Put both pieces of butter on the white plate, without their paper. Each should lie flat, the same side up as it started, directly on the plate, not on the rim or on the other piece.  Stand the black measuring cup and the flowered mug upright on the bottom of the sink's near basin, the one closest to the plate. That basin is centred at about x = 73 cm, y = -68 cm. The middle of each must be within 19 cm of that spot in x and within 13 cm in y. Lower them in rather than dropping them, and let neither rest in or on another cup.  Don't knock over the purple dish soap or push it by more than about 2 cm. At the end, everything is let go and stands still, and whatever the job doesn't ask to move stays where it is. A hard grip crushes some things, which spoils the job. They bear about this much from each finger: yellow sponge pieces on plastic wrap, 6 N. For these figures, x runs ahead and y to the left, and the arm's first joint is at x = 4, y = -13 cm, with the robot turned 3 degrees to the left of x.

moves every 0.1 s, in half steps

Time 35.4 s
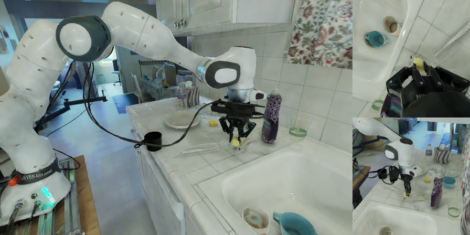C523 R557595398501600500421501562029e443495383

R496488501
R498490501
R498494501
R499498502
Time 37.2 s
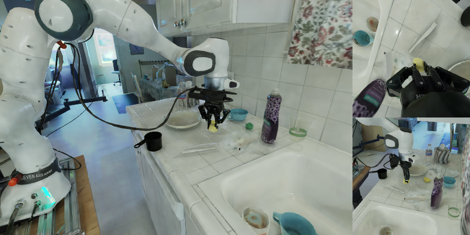C523 R537587417498600500421499561029e429481388

R438488554502504494500
R439488558500504494500
R437490564500506494500
R448492554500504494500
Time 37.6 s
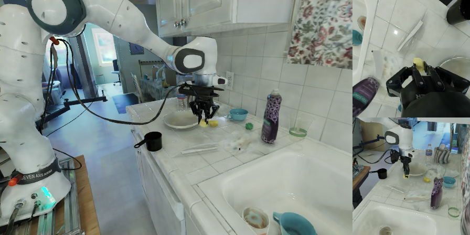C523 R530585425498600501422498562029e424477389

R451494559500504494500
R456496563500504494500
R456498571500504494500
R466500559498504493500
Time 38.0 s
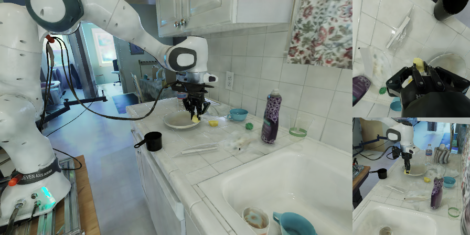C523 R521584437498600501422498563029e420475392

R466502563498504493500
R467504568498504493500
R465506576500504494500
R473506563500504494500
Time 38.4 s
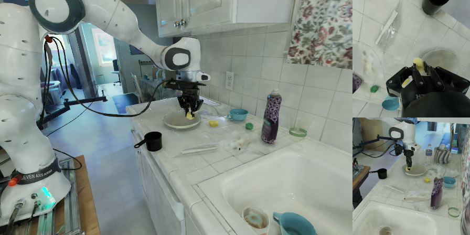C523 R515584448497600500423498563029e419475394

R472508565500504494500
R473512569500504494500
R471514577500504494500
R478516567500504494500
